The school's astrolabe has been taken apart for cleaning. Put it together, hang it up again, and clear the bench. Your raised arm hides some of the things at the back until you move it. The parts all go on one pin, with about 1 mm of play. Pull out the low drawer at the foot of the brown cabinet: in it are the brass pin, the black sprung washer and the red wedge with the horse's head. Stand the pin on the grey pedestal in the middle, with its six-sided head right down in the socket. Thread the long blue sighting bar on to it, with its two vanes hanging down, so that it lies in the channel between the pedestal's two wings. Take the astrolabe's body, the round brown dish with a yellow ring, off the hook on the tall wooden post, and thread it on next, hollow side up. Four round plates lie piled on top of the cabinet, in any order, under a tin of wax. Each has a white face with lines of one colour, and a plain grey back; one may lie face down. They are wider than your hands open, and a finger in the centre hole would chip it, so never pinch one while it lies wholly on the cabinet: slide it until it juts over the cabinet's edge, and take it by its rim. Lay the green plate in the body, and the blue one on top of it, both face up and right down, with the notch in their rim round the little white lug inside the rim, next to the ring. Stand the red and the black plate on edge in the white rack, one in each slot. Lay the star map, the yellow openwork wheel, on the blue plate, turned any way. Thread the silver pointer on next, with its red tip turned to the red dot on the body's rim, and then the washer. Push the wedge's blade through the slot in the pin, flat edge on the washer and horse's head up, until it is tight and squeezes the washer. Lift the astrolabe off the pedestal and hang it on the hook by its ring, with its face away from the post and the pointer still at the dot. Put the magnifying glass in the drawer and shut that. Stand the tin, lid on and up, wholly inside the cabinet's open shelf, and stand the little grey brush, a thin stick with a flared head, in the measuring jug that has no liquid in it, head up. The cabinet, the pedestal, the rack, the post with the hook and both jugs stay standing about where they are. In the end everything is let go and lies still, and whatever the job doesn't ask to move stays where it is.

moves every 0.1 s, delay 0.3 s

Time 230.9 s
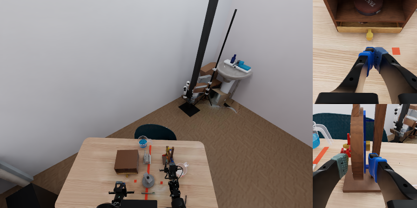C545 R528769366493517598600502507033e536738270 L446777324498557582600500503001e413723246

R499507497
R499505498
R499503499
R499502499
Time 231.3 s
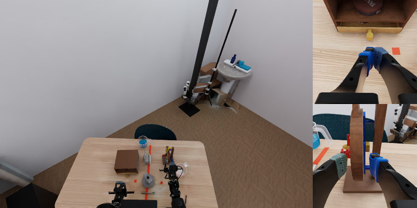C545 R528769366493517598600502507033e536738270 L446777324498557582600500503001e413723246

R499502499
hold
hold
hold
hold
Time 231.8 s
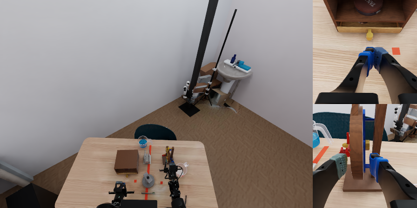C545 R528770366493518598600502507033e536738269 L446777324498557582600500503001e413723246

R500498489
R501496479
R502497471500498499500
R505498468499498498500
R500504471497491497500
R495509476496484496500
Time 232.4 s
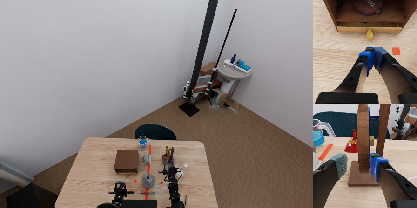C545 R526769361492518598600503508033e537738265 L446777324498557582600500503001e413723246

R495511480496481495500
R494511481497481494500
R494512481497481494500
R493512481496481494500
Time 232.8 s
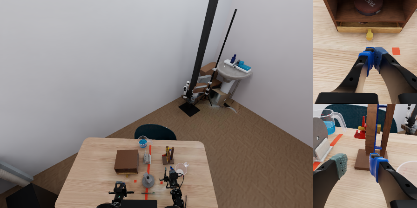C545 R525771351478522595598501522033e543736258 L446777324498557582600500503001e413723246

R494511483496481494500
R494510484497480495500
R494510485497480495500
R495510485497481494500
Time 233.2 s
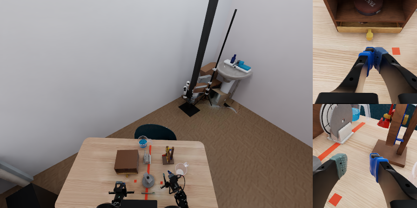C545 R520776343455528585588498548033e548733258 L446777324498557582600500503001e413723246

R494509485497481494500
R494509485497481495500
R494509486497481495500
R494509486497481495500
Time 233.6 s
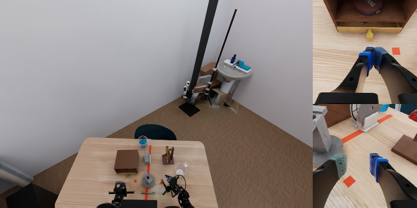C545 R514781334433536565569496573033e552731262 L446777324498557582600500503001e413723246

R494509486498481496500
R494509486498481496500
R493509487497481495500e502494523
R493508488497482496500e502494523
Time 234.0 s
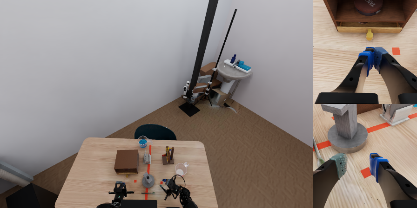C545 R510786326420543542546497589033e553729268 L446777324498557582600500503001e413723246

R497504495499488497500
R499503498500491497500
R496503494499490498500
R496505493499490498500
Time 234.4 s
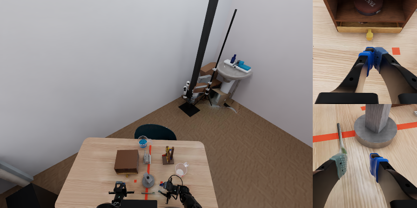C545 R507790319415548523525499597033e553728274 L446777324498557582600500503001e413723246

R496503496499492498500
R497501499500495499500
R497500499500495499500e500496510
R497502497500494499500e499496511
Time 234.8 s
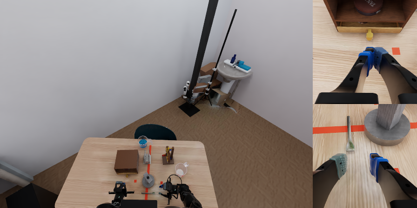C545 R506792316415551511513500599033e553728277 L446777324498557582600500503001e413723246

R498503497500493498500
R498502498500494498500
R497500499500496500500
hold
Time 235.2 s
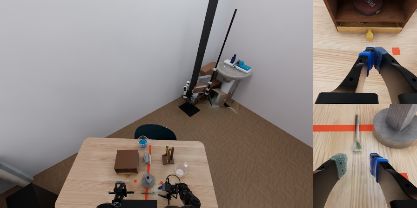C545 R505793314415553503505502600033e552727280 L446777324498557582600500503001e413723246

hold
hold
hold
hold
